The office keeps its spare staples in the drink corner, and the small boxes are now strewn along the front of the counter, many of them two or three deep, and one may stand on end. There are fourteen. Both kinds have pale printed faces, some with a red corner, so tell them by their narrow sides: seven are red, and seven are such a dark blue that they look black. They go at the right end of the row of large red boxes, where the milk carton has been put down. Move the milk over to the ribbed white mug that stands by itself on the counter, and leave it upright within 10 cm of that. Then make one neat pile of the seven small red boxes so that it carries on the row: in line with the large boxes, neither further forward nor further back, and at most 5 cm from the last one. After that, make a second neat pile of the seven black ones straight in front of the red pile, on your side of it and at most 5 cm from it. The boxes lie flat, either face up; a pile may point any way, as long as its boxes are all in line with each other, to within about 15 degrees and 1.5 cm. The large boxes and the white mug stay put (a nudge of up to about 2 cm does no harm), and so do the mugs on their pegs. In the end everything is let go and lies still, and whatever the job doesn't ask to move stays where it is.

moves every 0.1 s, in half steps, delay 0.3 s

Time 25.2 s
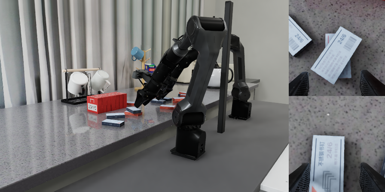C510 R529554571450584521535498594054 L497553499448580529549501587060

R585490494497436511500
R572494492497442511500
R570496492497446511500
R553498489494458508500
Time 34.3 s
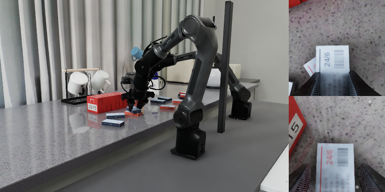C510 R484561555445581520532498595052 L491560505478584549590499543032

R597420518500494500508 L391444463500470503500
R624436529499492499508 L368456449499466501500
R643464535499492499500 L359474438499464501500
R646482535497492500500 L357484434500464500500
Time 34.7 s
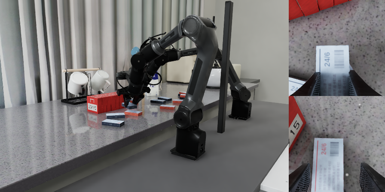C510 R495548557445581520530497595057 L478552501471584546584499554032

R651504528497494500500 L367502453500468500500
R651520525499494499500 L378518470499474501500
R652538521499494499500 L414520494500484503500
R649552521497492497500 L440514507501490504500
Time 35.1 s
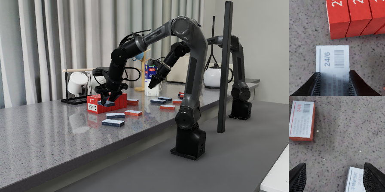C510 R518543563443580518527498596059 L457552492464585539572498570032

R637560516499494496500 L467496509501494507500
R621566512499494496500 L481482507503498509500
R588558505497496494500 L490474504503500509500
R558550503497496494500 L493472504503502509500
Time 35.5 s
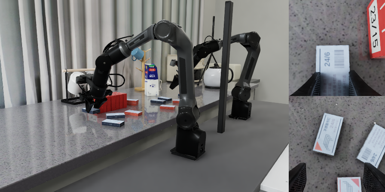C510 R545546568441579516524498597059 L446559492464587535566497575032

R526536498496498493500 L494472506503500509500
R509530495497498491500 L494472506503500509500
R499528493496500490500 L494476506501500507500
R497530494496500490500 L496478504501502507500
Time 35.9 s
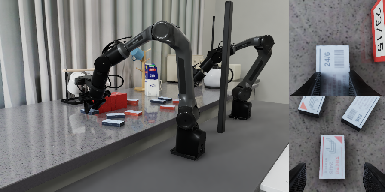C510 R557550570439578515523498597059 L445559492463586535566497575032

R497530494496500490500 L499484501
R497530494496500490500 L500492500
R497528494496500490500
R499520496499500493500
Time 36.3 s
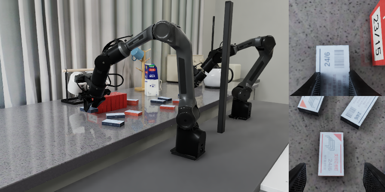C510 R557550569439578515523499597059 L445556492461585536566499575032

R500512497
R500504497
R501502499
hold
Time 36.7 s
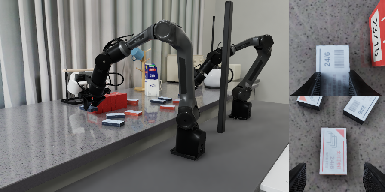C510 R557553569442580514523499597059 L445556492461585536566499575032

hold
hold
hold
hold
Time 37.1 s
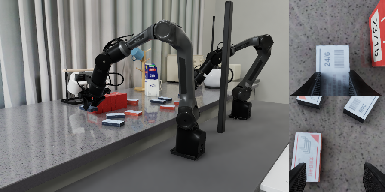C510 R557553569442580514523500597059 L445556492461585536566499575032

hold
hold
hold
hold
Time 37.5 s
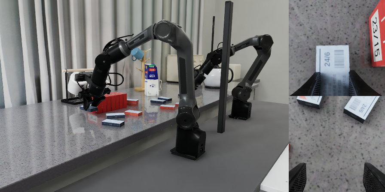C510 R557553569442580514523499597059 L445556492461585536566499575032

R499500487 L501508501
R499500473500502500500 L501516501
R503500442499506499500 L504530502500498500500
R505500421500510497500 L506542503
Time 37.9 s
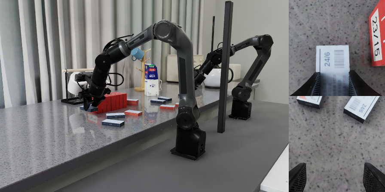C510 R557553568442580514522499597059 L445556492461585536566499575032

R505498410501514499500 L506540503
R502494410501516501500 L503534503
R503494434503516500500 L500524503
R504494458506514500500 L500516503
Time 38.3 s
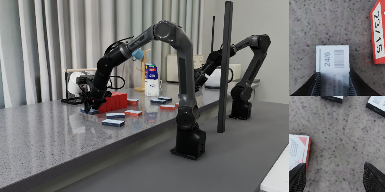C510 R558554552442580514524500597059 L446561492459584536566500575032

R503494489507510499500 L501514501500498494521
R503492509508508500500 L501512501500498494521
R501492518510506499500 L501512501500498494512
R501492521510504499500 L503514503
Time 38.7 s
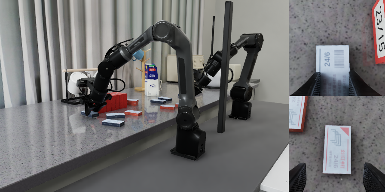C510 R558554542443581515528502596059 L446562492459584536566500575040

R501492521510504499500 L501510501
R502494523510504499500 L501504501
R501494518508504500500 L504478499
R501496513506502500500 L510452496
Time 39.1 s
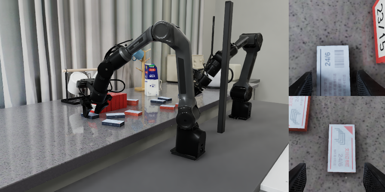C510 R558554542443580516529502596059 L446563493460585535566500575052

R500496506 L544434503499498499500
R500498503 L576424510496494498500
L621444523492488497508
L654474525489482497508
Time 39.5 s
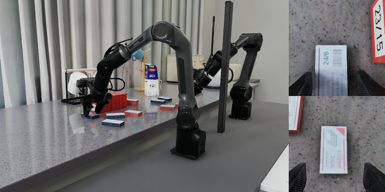C510 R558553544443580519530499595059 L449556494461585535564498577052

L668498520491478503500
L664508513498476510500
L640512505505480514500
L619514503509484519500
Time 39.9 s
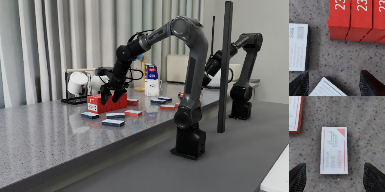C510 R558553544443580519530499595059 L472551499460587529559500581059

L578514498507490516500
L545512495502494514500
L513508490496498510500
L497508489491500508500
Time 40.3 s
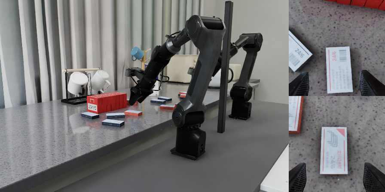C510 R558553544443580519530499595059 L496552502452582531550497586059

L488508487488502508500
L486508486487502510500
L486508486487502510500
L486508486487502510500
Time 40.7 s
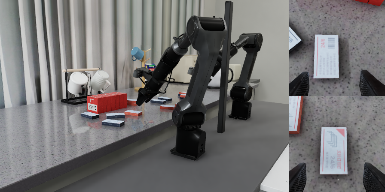C510 R558553544443580519530499595059 L499551502451581533548494587059

L488508490490502507500
L493508493493502504500
L496508496
L497506497
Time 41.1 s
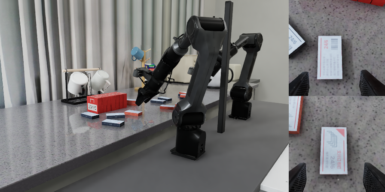C510 R558553544443580519530499595059 L498551501448580531549498587059

L499504499
hold
hold
hold
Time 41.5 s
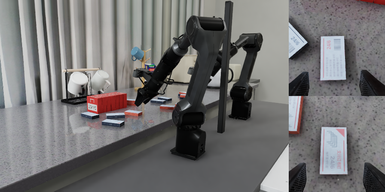C510 R558553544443580519530499595059 L497552501448580530549500587059

R491512503
R480526505
R463548508
R449568507
R455562505
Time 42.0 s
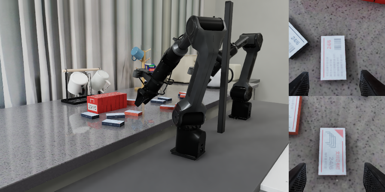C510 R557554546443580520531498595059 L497552501448580529549500587059

R465548501
R480526497
R493514496
R499508496
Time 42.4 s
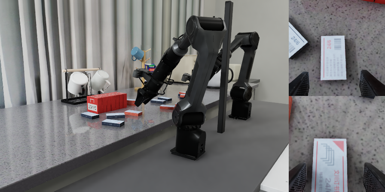C510 R550563548443580520530497595059 L497552501448580529549500587059

R500506497
R503506497497500497466
R503506497497500497466
R502504496499500499480
